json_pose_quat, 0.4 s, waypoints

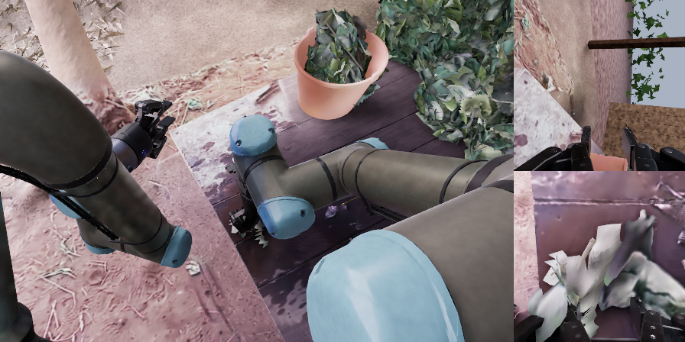R 391 94 18, 0 0 -100, 59 -81 0, 54. L 568 335 162, 94 -19 -30, 29 -4 96, 36. Camera -11 -23 833, 55 16 -82, 17 -98 -8
{"right": {"position": [0.391, 0.094, 0.018], "rotation": [0.001, 0.951, 0.308, 0.000], "gripper": 0.054}, "left": {"position": [0.568, 0.335, 0.162], "rotation": [0.463, 0.616, 0.517, 0.371], "gripper": 0.036}}

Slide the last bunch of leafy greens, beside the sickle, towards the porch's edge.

{"right": {"position": [0.447, 0.158, 0.016], "rotation": [-0.002, 0.950, 0.313, -0.003], "gripper": 0.055}, "left": {"position": [0.522, 0.400, 0.076], "rotation": [0.529, 0.583, 0.461, 0.411]}}
